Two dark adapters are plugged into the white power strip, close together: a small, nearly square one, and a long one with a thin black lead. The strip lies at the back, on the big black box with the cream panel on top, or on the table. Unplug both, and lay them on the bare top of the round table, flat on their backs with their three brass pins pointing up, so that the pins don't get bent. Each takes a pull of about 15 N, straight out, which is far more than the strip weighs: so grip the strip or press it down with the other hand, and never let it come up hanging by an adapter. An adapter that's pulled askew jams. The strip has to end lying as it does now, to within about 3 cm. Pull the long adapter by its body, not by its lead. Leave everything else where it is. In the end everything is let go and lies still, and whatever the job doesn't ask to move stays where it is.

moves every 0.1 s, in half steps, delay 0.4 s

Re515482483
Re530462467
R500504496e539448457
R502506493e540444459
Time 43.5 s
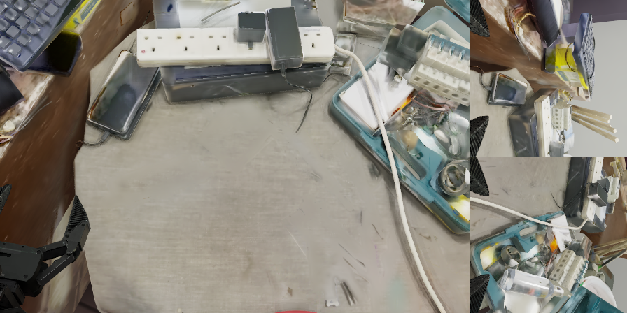C572 R609694283470559575593499537095e578672170 L444699307518530594598498482095e426669161

R503506492e539442463
R503506492e539440468
R502504495e543432466
R502504495e546424469
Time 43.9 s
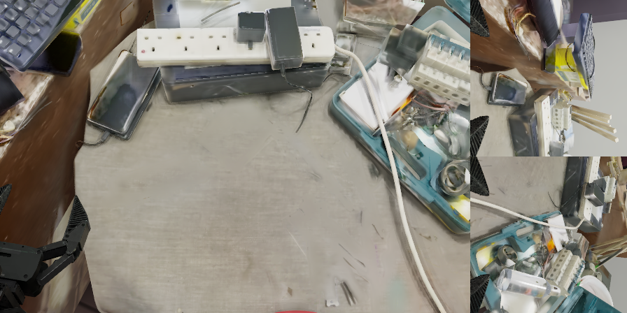C572 R608694284470558576593499537095e583665165 L444699307518530594598498482095e426669161

R501504497e540430476
hold
hold
R500496504
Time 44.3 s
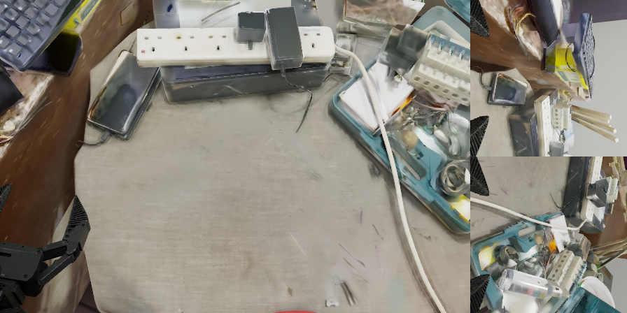C572 R609694283470559575592499538095e588657160 L444699307518530594598498482095e426669161

R499498503
R501498502
hold
hold
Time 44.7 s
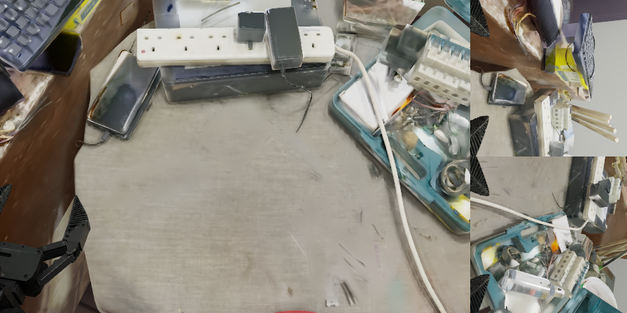C572 R609695283470559575593499538095e591651158 L444699307518530594598498482095e426669161

hold
hold
hold
R481500518500502500481 L515498516497506503481
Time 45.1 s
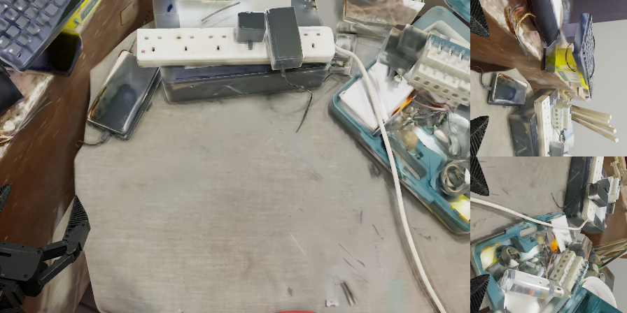C572 R609694283470559575593499538095e592650158 L444699307518530594598498482095e426669161

R462500536497504499481 L531496531495514504481
R430496563497504499484 L554484556494522507484e433544588
R415492580497504499492 L565482569492526507493e425554623
R403488587498504501500 L571474578494530511500
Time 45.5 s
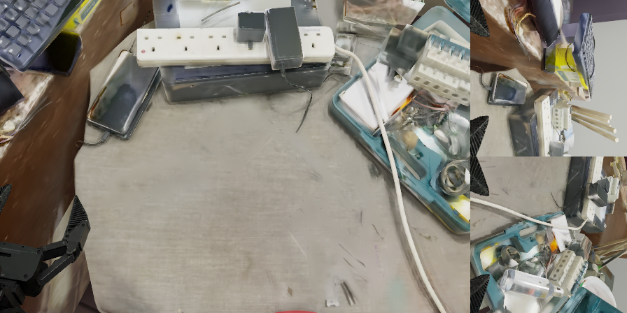C572 R609695284472560575593499536093e593651159 L445700307518532593598498481093e423671164

R406486590499504498500 L569474578494530511500
R405484592499502498500 L570476580493530509500
R406482594500504500500 L568476581493530509500
R404476597502504499500 L568476581493530509500
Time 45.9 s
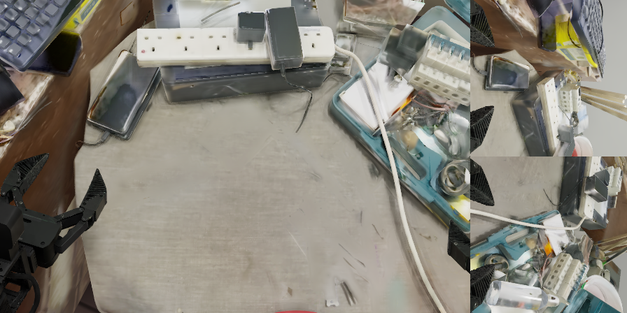C572 R595696297477563574596500530076e597658170 L457700318532541585594501465076e414679184

R403474598504504500500e460570663 L568476581494528511500
R403474599503504501500e466542657 L569478578494528511500
R406482594500506500500 L571480578491530510500
R408482595500506500500 L566484577489530511500
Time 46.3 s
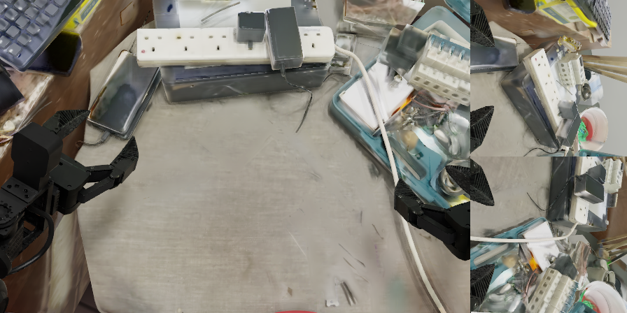C572 R579697312483567572597499524076e598671195 L471698333547550573584503445076e410683214

R400486592498504501500e453502628 L564482578491528510500
R402488591496504501500e447494617 L564482578491528510500
R405490588496504501500 L566482577492528512500
R411488581498504501500 L560484573492526512500
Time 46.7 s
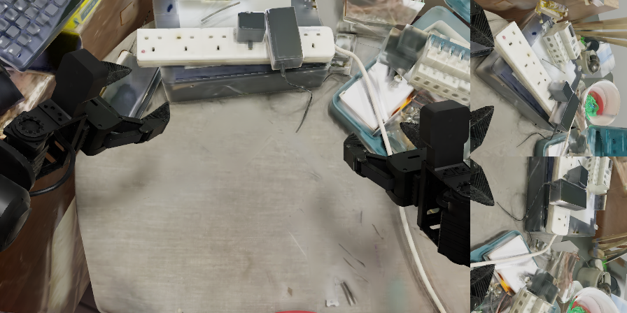C572 R562695330488568573598498518076e591679223 L485696347557558558570503429076e411676243

R415488574498504501500 L556486566493524509500
R435488555498504501500e486474557 L538490549495516508500
R451490538e510472541 L525492537496510506500
R486498520 L514494518499506503500
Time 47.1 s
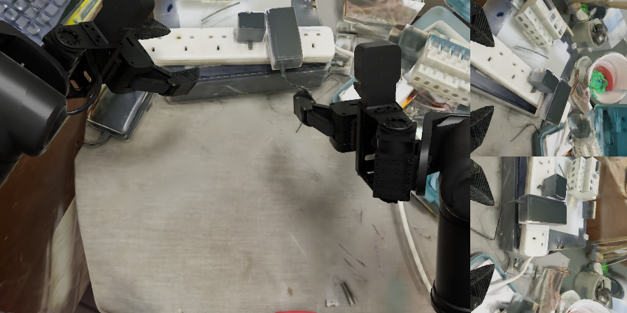C572 R546694346492570571599498513076e581678243 L499694360563566541554501416076e417662265

R494498507 L503498507
hold
hold
hold
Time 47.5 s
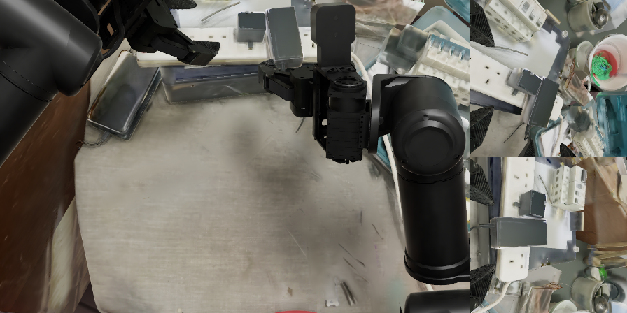C572 R537693354493571570599499511076e577674252 L505693367564569533546500411076e424652275

hold
R496514517 L504510500499500503460
R493530533 L509518501498500505460
R494542539 L517530500495500508460
R494544541e524478517 L522538500495500508460
R498536533e523480515 L521538498495500508461
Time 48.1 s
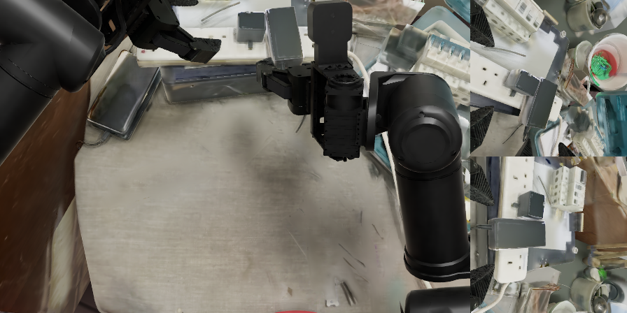C572 R536694355493571570599498511076e577674253 L505693368564569533546500411074e425652276

R506528526 L517534500497500508471
R500516517 L513524501498500505487
R497510510 L511518500498500505500
R500504504500500500460 L505508502e503486507
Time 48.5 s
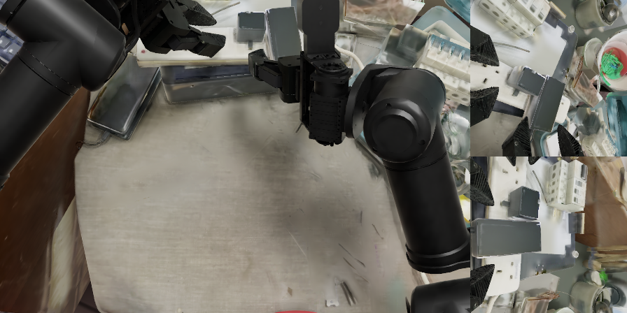C572 R535702364493571570599499511076e579671255 L509700368560574531546500411014e430651278

R499500503500500500460 Le498488505
R498500501500500500460 L495498504
R498500501500500500460 L494500502
R500500500500500500460
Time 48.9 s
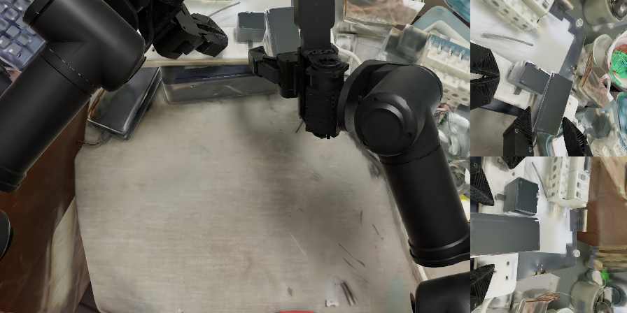C572 R535704366493571570599498511070e580670256 L511704367557577529546499411000e433650279

R500500500500500500460
R500500500500500500460
L504508500
L506516500
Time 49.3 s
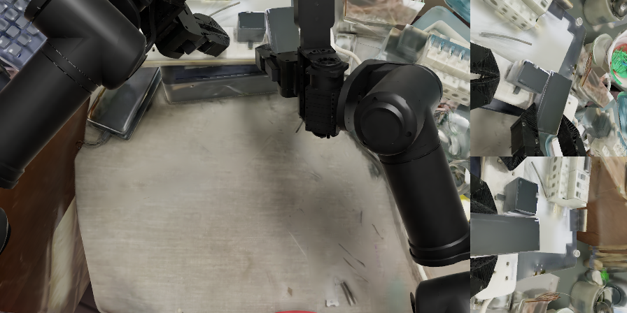C572 R535704366493571570599498511051e580670256 L511704368557577529546500411000e433649279

L503520497
L500520496
L496520495
L493520494
L493520492
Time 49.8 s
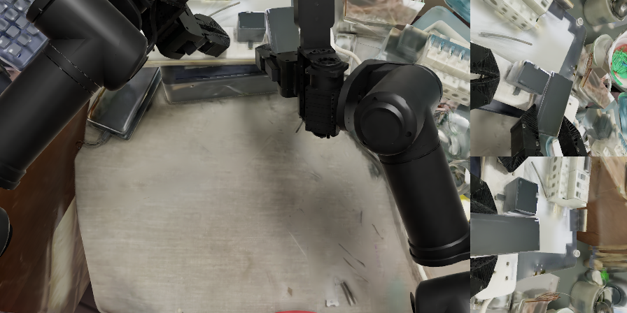C572 R535704366493571570599498511051e580670256 L511706368557577530546500411000e433649279

L493518492e491498499
L493518492e492498501
L491518493
L491518493
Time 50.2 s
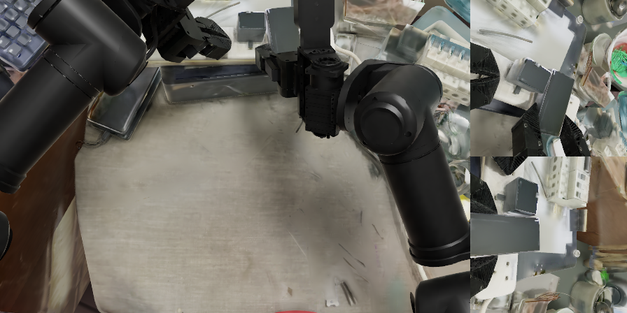C572 R535704366493571570599498511051e580670256 L512706368558576530545501411000e433650278

L491518493
L491518493
L491518493
L491518493
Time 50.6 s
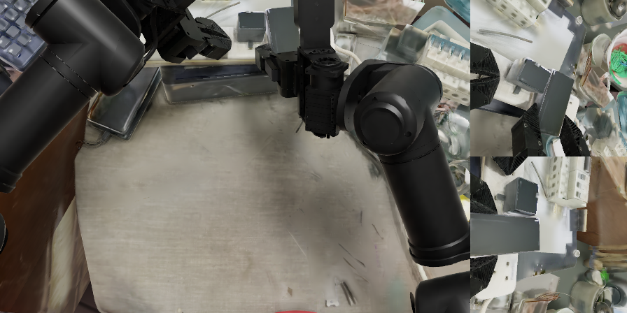C572 R535704366493571570599498511051e580670256 L512706368558575531545501411000e432650278

L491518493
L491518493
L491518493
L491518493
R500496500 L491520493
R500494500 L490522491
R498492501 L490522491
R498490501501500497490 L491522493
R498486501 L491522493
R497484503 L491522493
R497482503 L489522494
R497480503502500499490 L489522494
R498478505 L489522494e492494501
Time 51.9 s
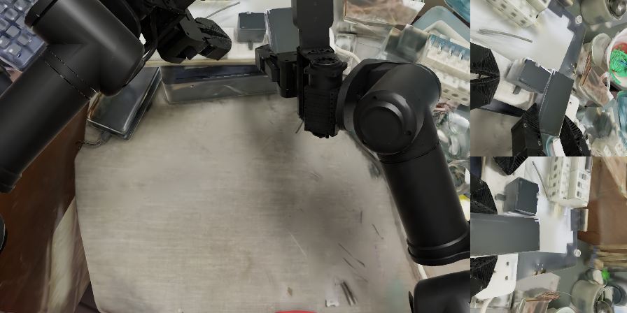C572 R535704366495571570599497511051e579670257 L512706368558575531545501411000e432650278

R496476506e509488512 L489522494e490492502
R494476507e511486511 L485522495
R495474508504500499490 L487524494
R495476508 L487524494
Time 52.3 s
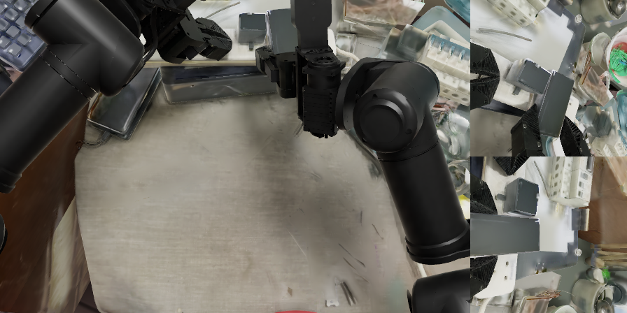C572 R535704365496572569599495511050e579670257 L512706367559575530545501411000e432650279

R495478508 L485526495
R495480508 L485526495497498503500
R495480508 L485526495497498503500
R494482507 L486528492495496504500
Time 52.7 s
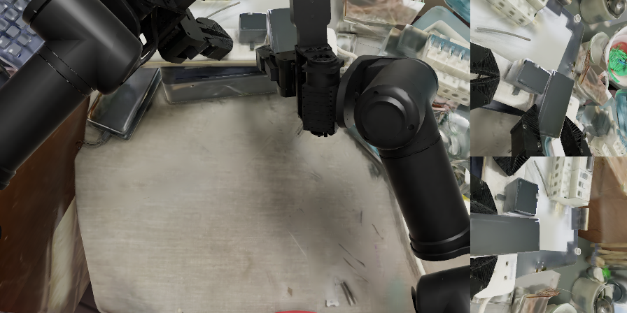C572 R535703365497572569599494511050e580668258 L512706367559575530545501411000e431648279

R495486504 L486528492495498504500
R497494503 L487526490495498504500
R502512495 L490522491
R503516492 L490522491
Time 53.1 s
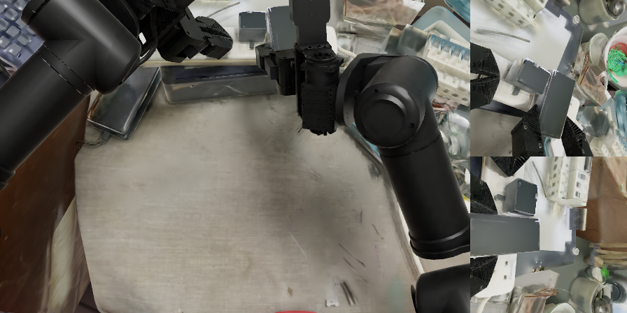C572 R535701366497572570599494511050e580668259 L512706368559575531545501411000e431648279

R502512495 L490522491
R503508497 L490522491
R501506497 L490522491
L490522491
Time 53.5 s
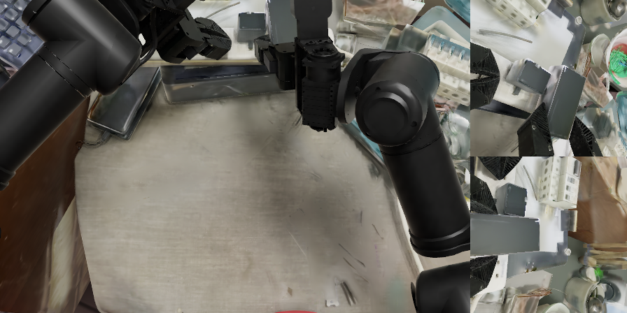C572 R534699367496570571599495510050e580668259 L512706368558575531546501411000e431649279

L490522491
L490522491
L490522491
L490522491
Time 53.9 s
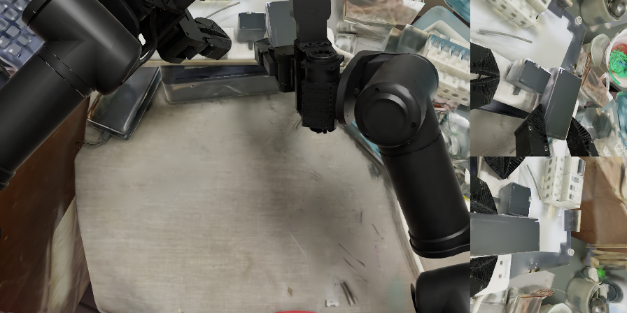C572 R534700366496571570599495511050e580668259 L512706368558575531546501411000e431648279

R500488500 L493516494
R500476500 L497508497
R497458503517504515490 L497478482484486487500
R494448502532510526490 L497446465472474472500
R495468481526512535490 L496444463471470464500
R488482468516510541490 L501458463474470461500
R489492461502508544490 L496484456470470462500
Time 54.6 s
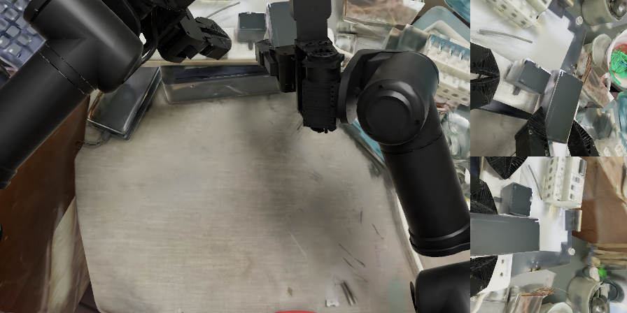C572 R534695367494567574600498509050e580670256 L512706366559575529549496413000e430650278

R486500454492504546490 L498490456470470462500e488562453
R484500453486504548490 L501488457472470461500e495564448
R485500455484504547490 L492494458471470464500
R483500457486502546490 L496492456470468460540
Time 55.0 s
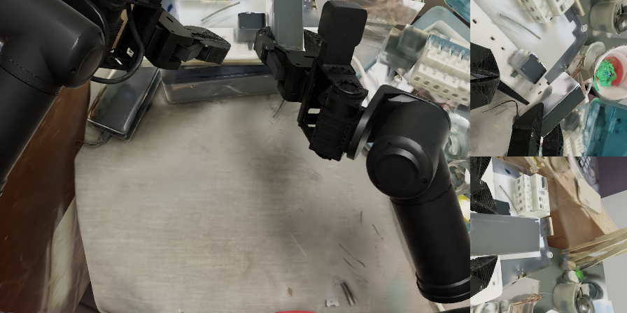C572 R532689362483554582597525503050e583676244 L510697358570565529562465429000e428658273

R485500456486502546490 L501490457470468460540
R485502455484502547490 L496492456470468460540e525564422
R485502456484502547490 L494490457470468460540e515556417
R483502455485502549490e505508447 L488504458469470465539
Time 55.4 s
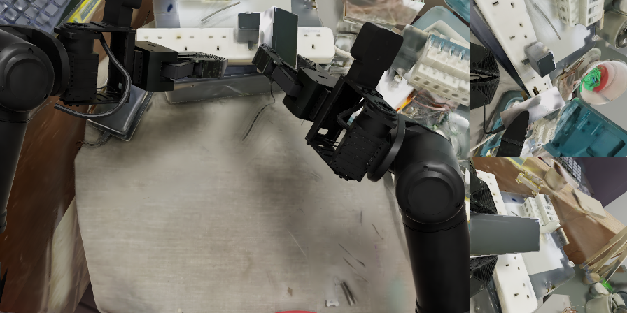C572 R527689353466554577584555499050e581681234 L511694350579552533562437452006e429671261

R485504455484502547490e511504444 L495498455470470462529
R486510452482502543490 L496494456470468462515
R485504455483502545490 L495496455469468463506e502534390
R483502455484502547490 L498500451469472465500e495526386
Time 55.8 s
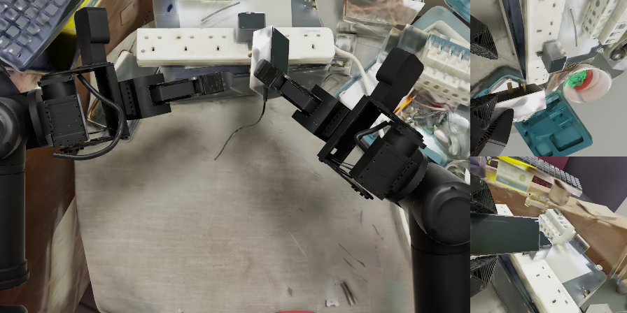C572 R523688344448547572559580491050e579684225 L510691341583538542549415480061e436683245

R485504456484502547490e509498445 L501504446470474467500
R486504458485502544490e517494449 L500502451473474470500
R488512458486500535490 L500498455476476471500e500502401
R488508468489500528490 L502498465481482477500e490498429
